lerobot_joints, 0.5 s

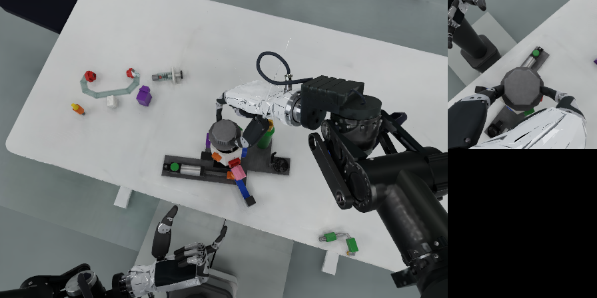R joints 97 -6 -28 48 -48 23 29, 417 54 214, -45 33 -83, 62 78 -2, 43, tips 0 97 197, -1 169 206, -11 117 143, -31 122 144, -48 129 144. L joints 11 22 -26 -105 -64 -20 16, 246 41 166, 98 -6 19, 1 -95 -32, 92, tips 25 75 196, 26 190 207, 31 119 145, 50 121 142, 66 128 140. Camera 241 -21 760, 25 12 -96, 36 -93 -2
{"right_j1.pos": 97.4, "right_j2.pos": -6.4, "right_j3.pos": -27.8, "right_j4.pos": 47.7, "right_j5.pos": -47.7, "right_j6.pos": 22.7, "right_j7.pos": 29.2, "right_grip.pos": 46, "right_thumb_x.pos": -0.4, "right_thumb_y.pos": 96.6, "right_thumb_z.pos": 196.8, "right_index_x.pos": -1.1, "right_index_y.pos": 169.3, "right_index_z.pos": 206.0, "right_middle_x.pos": -11.0, "right_middle_y.pos": 117.1, "right_middle_z.pos": 143.2, "right_ring_x.pos": -30.5, "right_ring_y.pos": 121.8, "right_ring_z.pos": 144.2, "right_little_x.pos": -48.0, "right_little_y.pos": 129.4, "right_little_z.pos": 144.4, "left_j1.pos": 10.9, "left_j2.pos": 22.4, "left_j3.pos": -26.5, "left_j4.pos": -105.3, "left_j5.pos": -64.4, "left_j6.pos": -20.4, "left_j7.pos": 16.1, "left_grip.pos": 97, "left_thumb_x.pos": 24.8, "left_thumb_y.pos": 74.9, "left_thumb_z.pos": 195.8, "left_index_x.pos": 26.0, "left_index_y.pos": 189.7, "left_index_z.pos": 206.9, "left_middle_x.pos": 31.2, "left_middle_y.pos": 119.0, "left_middle_z.pos": 145.5, "left_ring_x.pos": 49.5, "left_ring_y.pos": 121.2, "left_ring_z.pos": 142.2, "left_little_x.pos": 66.2, "left_little_y.pos": 128.2, "left_little_z.pos": 139.7}

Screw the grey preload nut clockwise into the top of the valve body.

{"right_j1.pos": 96.6, "right_j2.pos": -7.3, "right_j3.pos": -27.8, "right_j4.pos": 48.4, "right_j5.pos": -48.2, "right_j6.pos": 21.7, "right_j7.pos": 29.8, "right_grip.pos": 0, "right_thumb_x.pos": -0.4, "right_thumb_y.pos": 96.4, "right_thumb_z.pos": 196.8, "right_index_x.pos": -1.1, "right_index_y.pos": 169.2, "right_index_z.pos": 206.0, "right_middle_x.pos": -11.0, "right_middle_y.pos": 117.1, "right_middle_z.pos": 143.2, "right_ring_x.pos": -30.5, "right_ring_y.pos": 121.8, "right_ring_z.pos": 144.2, "right_little_x.pos": -48.0, "right_little_y.pos": 129.4, "right_little_z.pos": 144.4, "left_j1.pos": 10.9, "left_j2.pos": 22.4, "left_j3.pos": -26.5, "left_j4.pos": -105.3, "left_j5.pos": -64.4, "left_j6.pos": -20.4, "left_j7.pos": 16.1, "left_grip.pos": 100, "left_thumb_x.pos": 24.8, "left_thumb_y.pos": 75.7, "left_thumb_z.pos": 196.0, "left_index_x.pos": 26.1, "left_index_y.pos": 188.9, "left_index_z.pos": 207.1, "left_middle_x.pos": 31.2, "left_middle_y.pos": 119.0, "left_middle_z.pos": 145.5, "left_ring_x.pos": 49.5, "left_ring_y.pos": 121.2, "left_ring_z.pos": 142.0, "left_little_x.pos": 66.2, "left_little_y.pos": 128.2, "left_little_z.pos": 139.7}
